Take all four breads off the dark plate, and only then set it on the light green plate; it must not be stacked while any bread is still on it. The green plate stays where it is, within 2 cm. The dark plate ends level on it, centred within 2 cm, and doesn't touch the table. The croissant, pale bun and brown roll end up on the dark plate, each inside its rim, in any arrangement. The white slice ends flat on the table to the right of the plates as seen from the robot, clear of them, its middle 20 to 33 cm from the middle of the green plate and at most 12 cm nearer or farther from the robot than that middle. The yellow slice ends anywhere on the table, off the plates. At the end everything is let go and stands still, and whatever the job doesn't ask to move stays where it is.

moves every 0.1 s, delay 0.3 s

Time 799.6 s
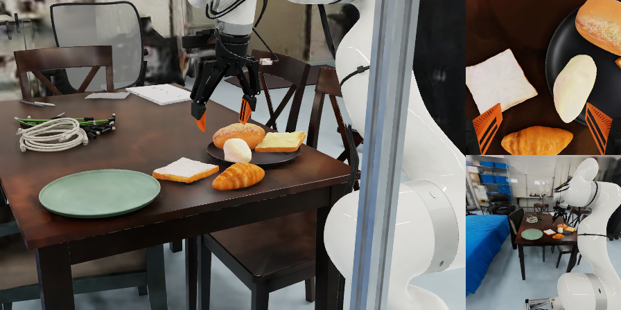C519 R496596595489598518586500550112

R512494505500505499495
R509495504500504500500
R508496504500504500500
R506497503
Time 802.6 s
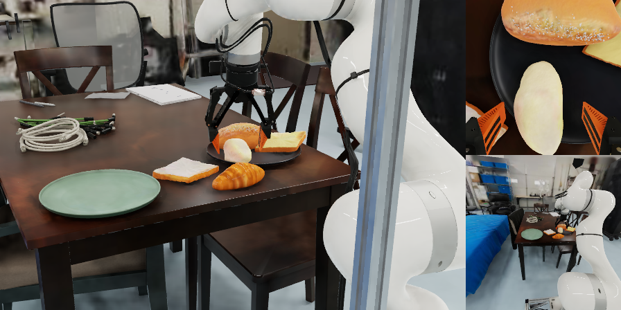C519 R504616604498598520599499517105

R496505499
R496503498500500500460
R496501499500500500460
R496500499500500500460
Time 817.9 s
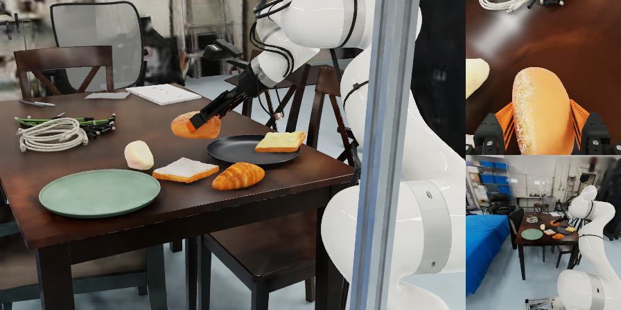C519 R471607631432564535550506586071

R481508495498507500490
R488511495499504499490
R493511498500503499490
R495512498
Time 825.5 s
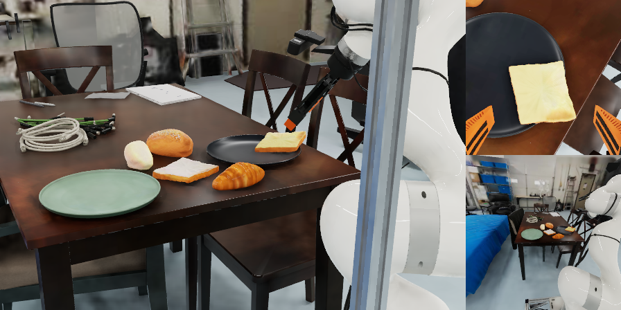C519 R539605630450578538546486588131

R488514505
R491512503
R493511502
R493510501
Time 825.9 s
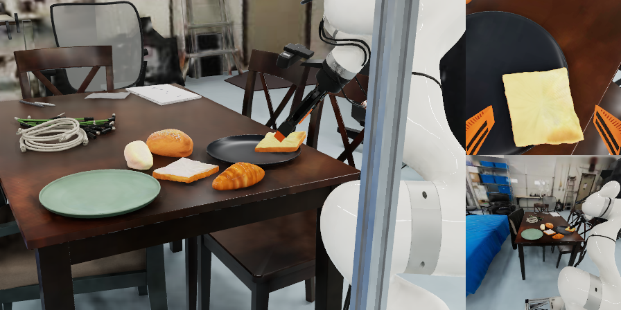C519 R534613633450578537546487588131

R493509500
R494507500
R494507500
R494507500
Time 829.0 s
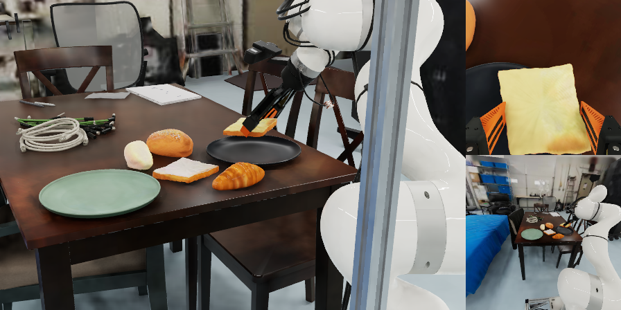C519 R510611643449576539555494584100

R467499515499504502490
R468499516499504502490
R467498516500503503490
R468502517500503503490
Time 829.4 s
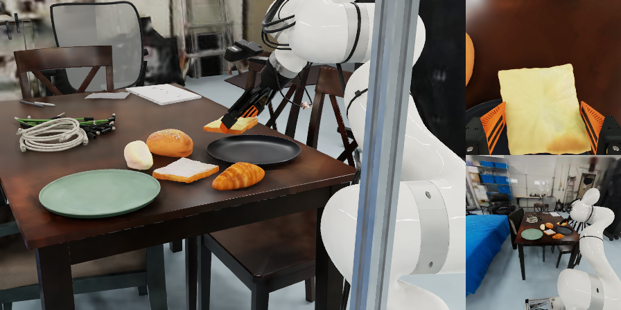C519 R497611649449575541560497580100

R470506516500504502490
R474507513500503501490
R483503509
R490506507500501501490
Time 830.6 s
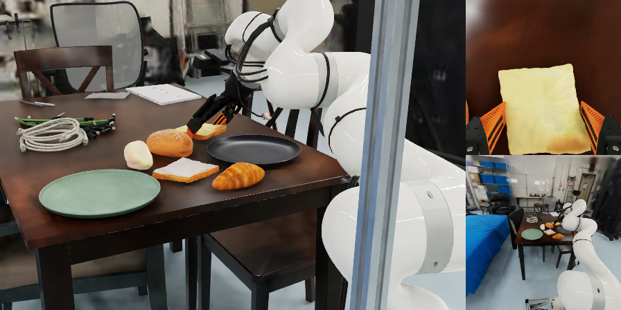C519 R477619659448574544566501575100

R500505501
R500505501
R500505501
R500503501
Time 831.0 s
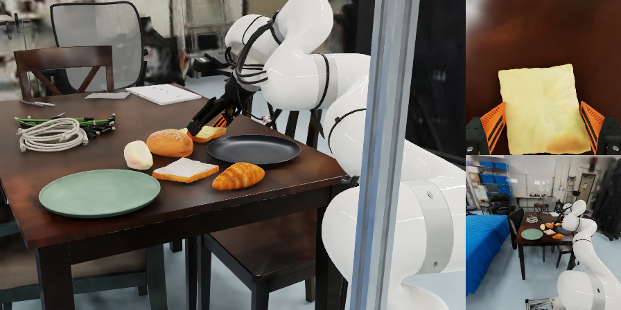C519 R476621659448574544566501575100

R500500501
hold
hold
R500499500500501501524
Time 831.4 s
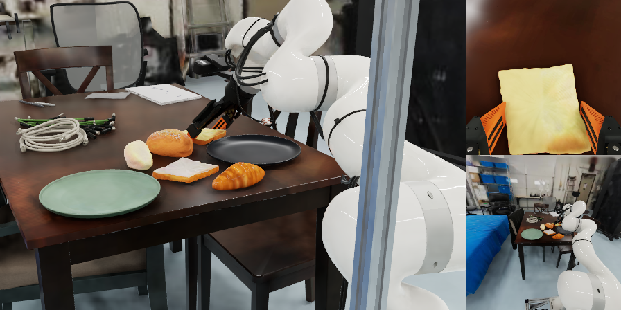C519 R476622659448574544566501575100

R500499500500501501524
R501499500500500500520
R501500500500500500505
hold
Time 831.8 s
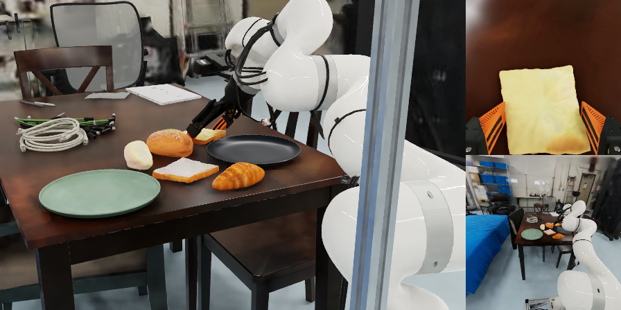C519 R476622659448573544566502575118

hold
hold
R503490500
R504482498
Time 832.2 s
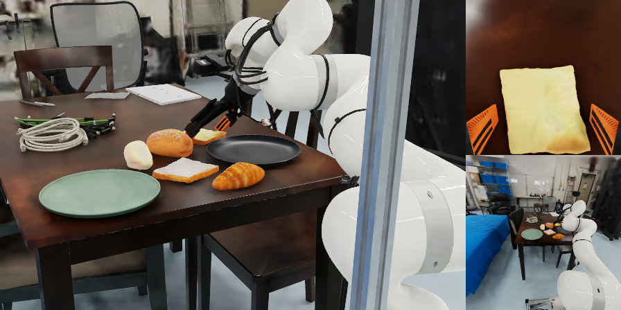C519 R476623659448573544566502575122

R509472495499501501500
R514469492498502501500
R527470484494507504489
R536472475490510507489
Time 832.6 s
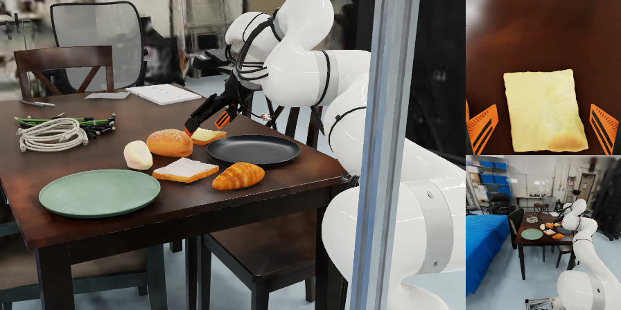C519 R477616657448573544566502575122

R539483474489511508484
R534493476490510507490
R532501476489510507486
R532501477489511508491
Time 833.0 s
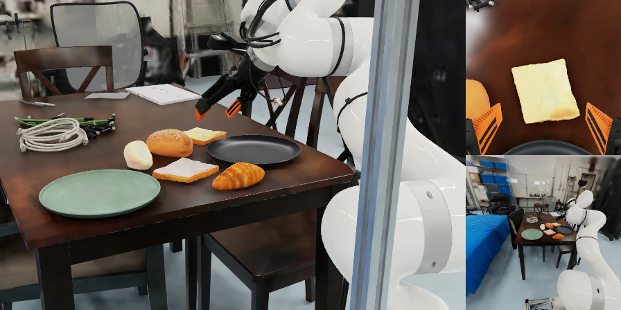C519 R488604650446573542574516566109

R533502478489511507486
R532502477489510507490
R532501477490510508485
R533501477490511508490
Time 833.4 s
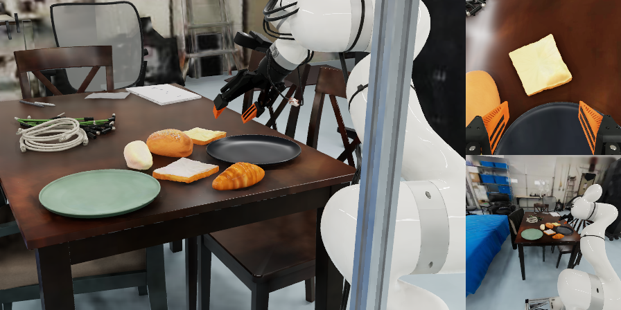C519 R500604641445574539580533551093

R532501477489511507486
R531501477489510507491
R532500478490510508486
R532501478490510508490
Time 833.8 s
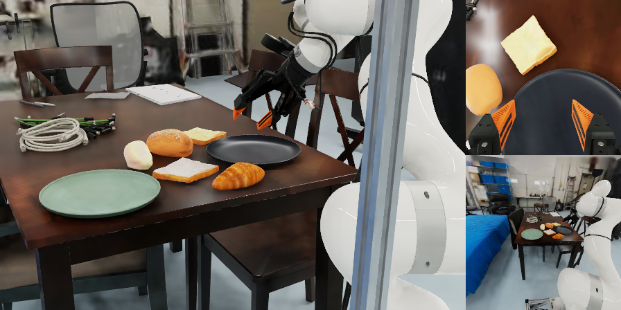C519 R512604632442573536581548532076

R532501477490510507486
R531500477490511507490
R531499477490511508485
R531500477490510508490
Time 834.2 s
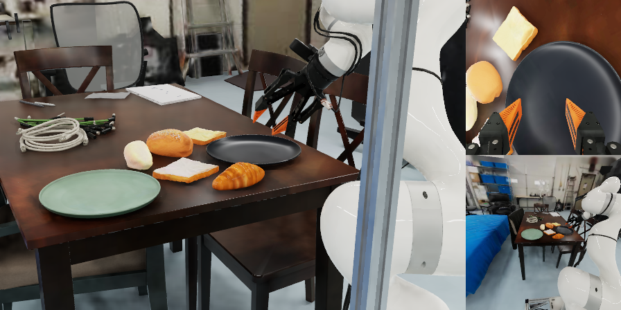C519 R524604623439572534579560513059

R532501478489510507486
R528500480490510507490
R520500487494506505494
R516501488495505504490
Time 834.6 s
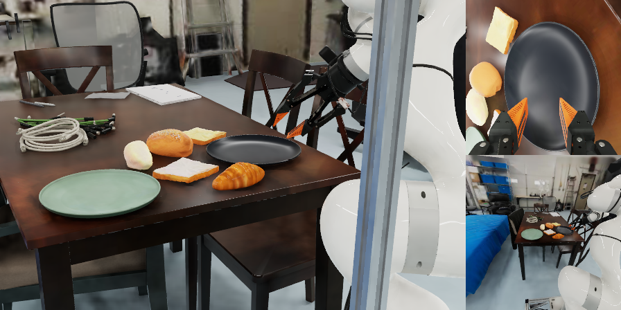C519 R536604614437570533572569492042

R516501489495506504491
R516500490496505503495
R513500491496504503500
R510499493497503502500
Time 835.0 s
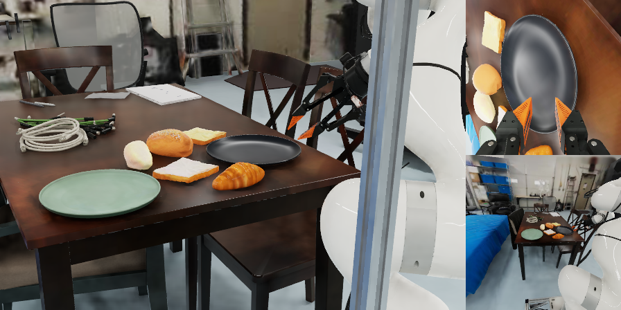C519 R542604609435568533566572480029

R507500496498502501500
R506500496498502501500
R507500496498502502500
R508500496498502502500
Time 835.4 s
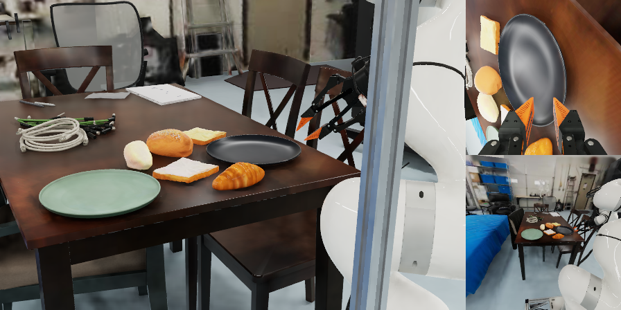C519 R546604606434568533563573475028

R507500496498502501500
R507500496498502501500
R507500496
R505501497
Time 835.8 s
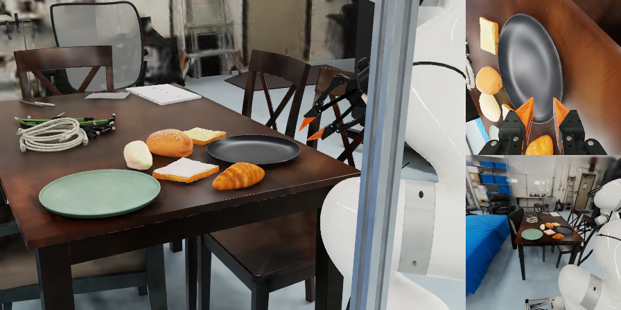C519 R547604605434568533561574472028

R503500499
R503500500
R503500500
R503500499
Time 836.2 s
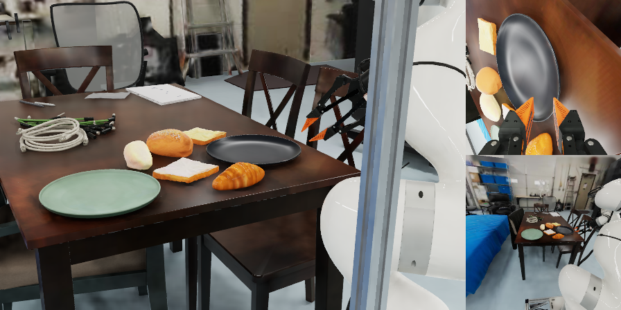C519 R548604604434567533561574470028

R503500499
hold
hold
hold
R497508501
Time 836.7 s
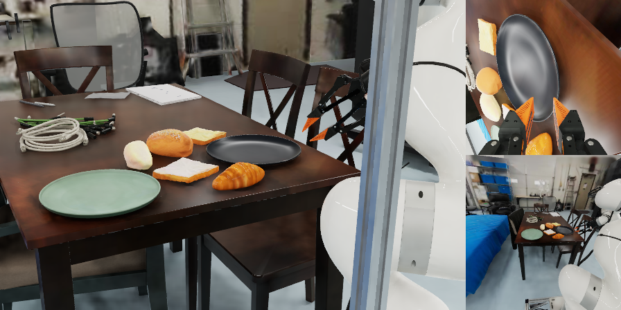C519 R549604604434567533560574470028

R493516503
R489525505
R485527504
R487522503
R488517503
R488514504
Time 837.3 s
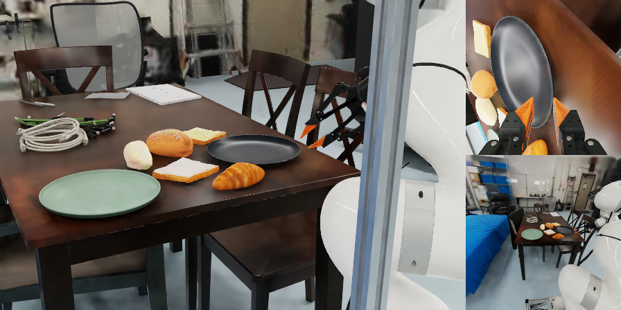C519 R547611606434567533560574470028

R489513503
R490510503499500500500
R493506502
R492503503
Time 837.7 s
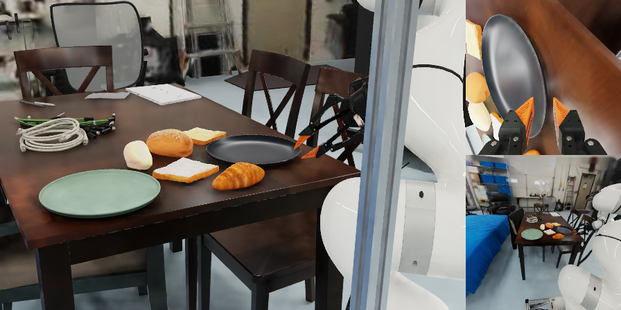C519 R544617607434567533560574470028

R492502503
R491502503
R493502503
R492501503
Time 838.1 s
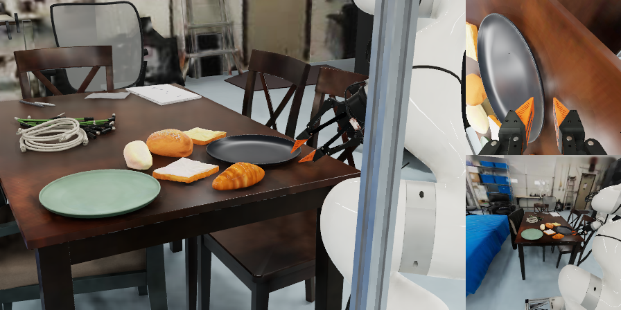C519 R542619607434568533560574469028

R492501503
R491500503
R493500502500500500472
R495500502500500500472
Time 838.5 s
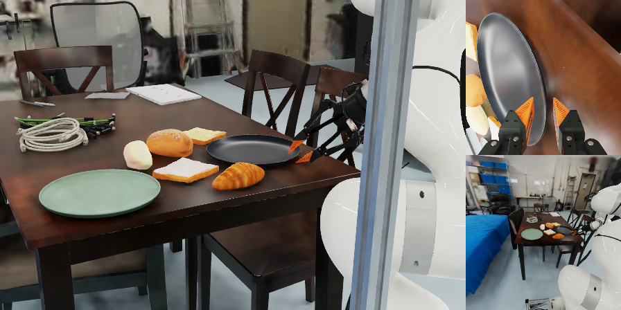C519 R540620608434568533560574469028

R496500501500500500484
R496500501500500500492
R496500501500500500492
R496501501500500500492
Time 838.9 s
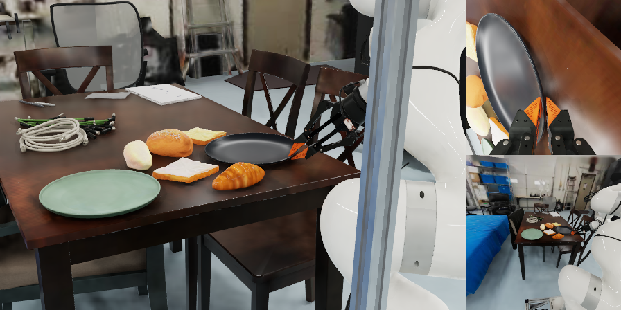C519 R540619609434568533560574469008

R498501500
hold
hold
hold
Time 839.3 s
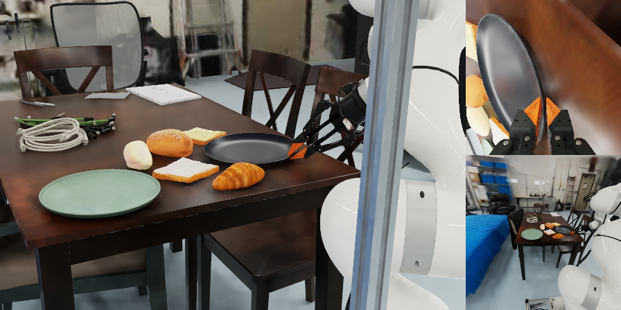C519 R539619609434568533560574469008

R499495500503500505493
R499489500505500509493
R504479498505500512493
R505468499507500514493
R504465499504500509493
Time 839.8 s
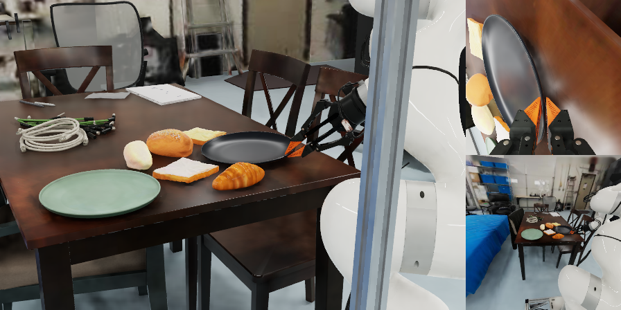C519 R537617609430562535555579472007

R502466497
R489468493501496500494
R478475487501492500494
R469486483501491501494
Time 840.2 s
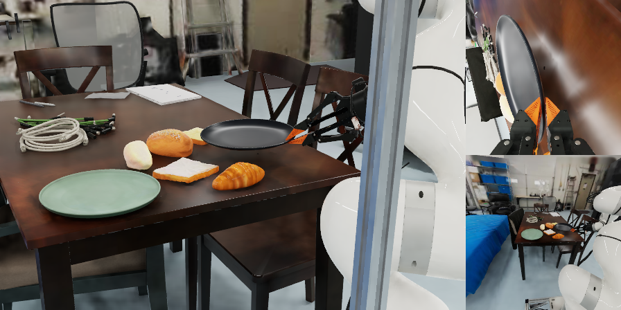C519 R537605608423551538545586476007

R469491483501491501494
R468495481500490500494
R468496482500490500494
R468496483501491500494
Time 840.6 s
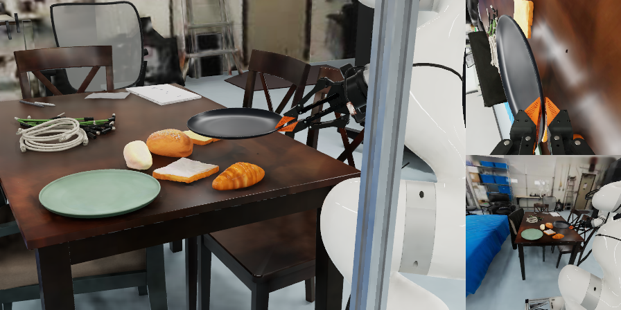C519 R527599602419550529547586483007

R470497483501491500494
R469497481500491501494
R469497481500490501494
R469498482500490500494
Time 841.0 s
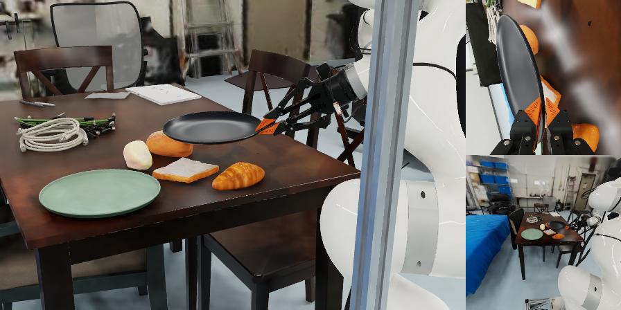C519 R514599594416551518550586489007

R469498483500491500494
R469497482500491500494
R470498482500491500494
R469498483501491501494
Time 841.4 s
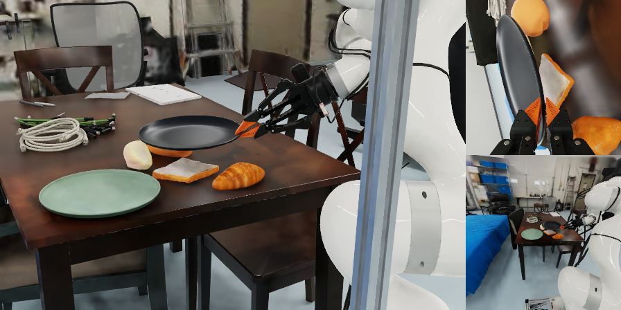C519 R501599587414551506550586496007

R469498482501490501494
R470498482500490500494
R469498483500491500494
R469497482500491500494
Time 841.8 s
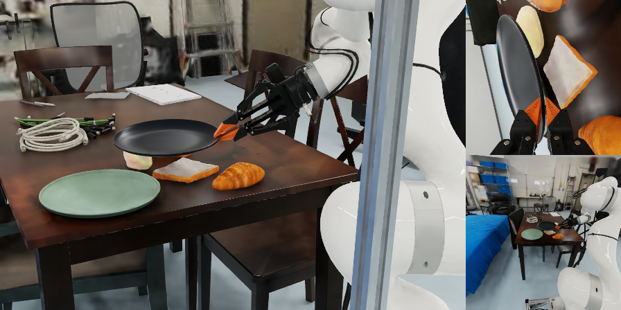C519 R488599579414550495550586503007

R470498482500490500494
R469498483500491501494
R469499482500491501494
R470499482500490500494
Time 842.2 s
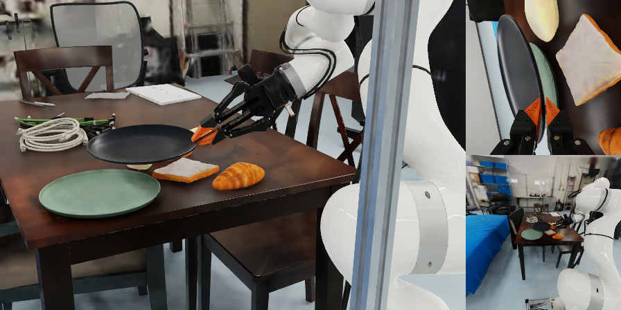C519 R476599572416551483550586510007

R470503483500491500494
R470507483500491500494
R473509484500491500494
R482512490501494499494
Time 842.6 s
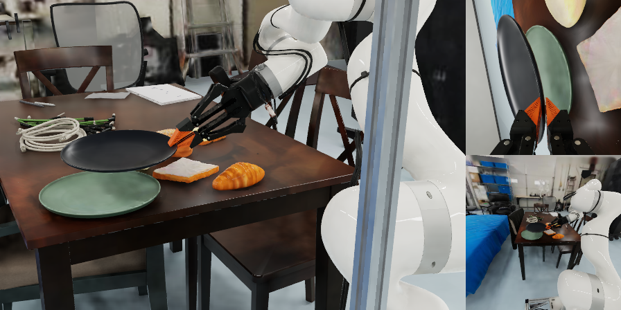C519 R463599565418551473548586516007

R491516495501497499494
R497517498501499499494
R499516499501500498494
R500513499
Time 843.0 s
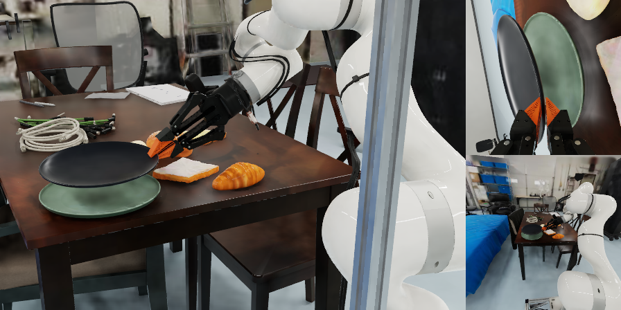C519 R455605560422552466548585520007

R500510499500499499494
R501509499
R500506500501500499494
R500504501
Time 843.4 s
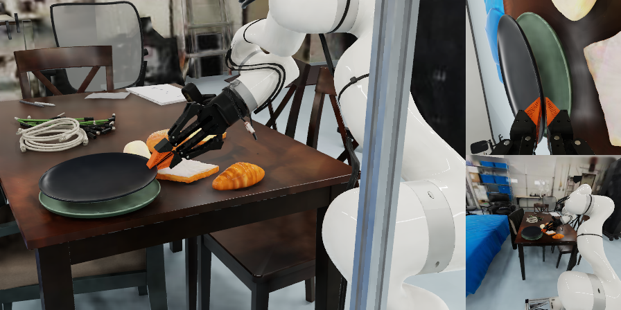C519 R455611560423554466550584521007

hold
R501502500503499492494
R501505500507500485494
R498499501508500485494
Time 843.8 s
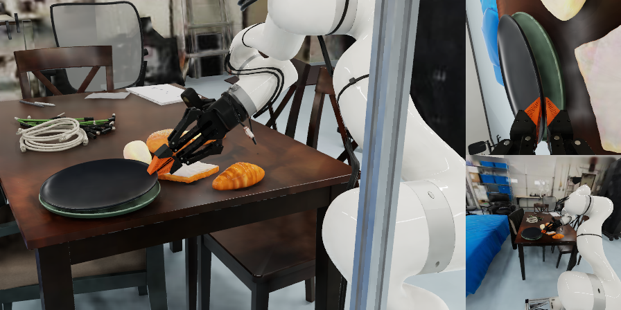C519 R455613560423555467551583522007

R500500500507500486493
R500500501504499492493
R499497501
hold
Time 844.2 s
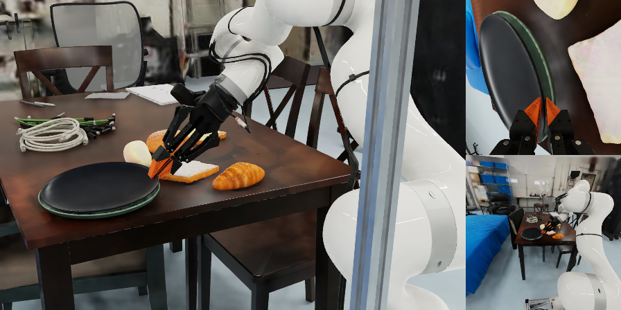C519 R455616560438573473568568528008

hold
hold
R501498500500500500514
R502497501500500500510
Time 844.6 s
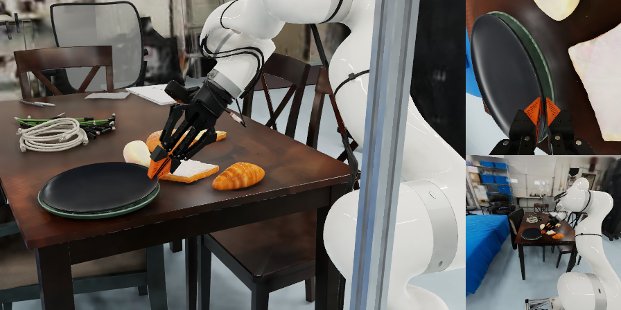C519 R455616560439575473569566530008

R503496501500500500516
R503495502500501500509
R509490505500501500505
R515486507
